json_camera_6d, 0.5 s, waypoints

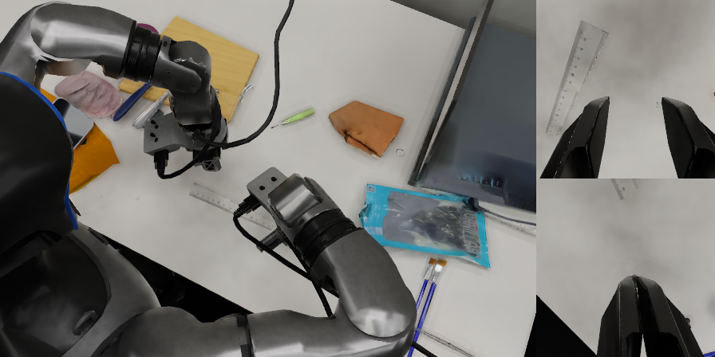R 41 94 713, -2 35 94, 79 -57 23, 3. L -86 -36 761, 3 35 94, -6 -93 35, 37. Camera 756, 0 -35 -94
{"right": {"position": [0.041, 0.094, 0.713], "rotation": [-0.615, -0.744, 0.261, 0.789, -0.569, 0.232], "gripper": 0.003}, "left": {"position": [-0.086, -0.036, 0.761], "rotation": [-0.998, 0.064, 0.008, -0.057, -0.935, 0.350], "gripper": 0.037}}

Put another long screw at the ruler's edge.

{"right": {"position": [-0.011, 0.076, 0.719], "rotation": [-0.963, -0.257, 0.075, 0.267, -0.896, 0.355], "gripper": 0.000}, "left": {"position": [-0.096, -0.068, 0.773], "rotation": [-0.933, 0.354, -0.065, -0.355, -0.879, 0.319], "gripper": 0.037}}
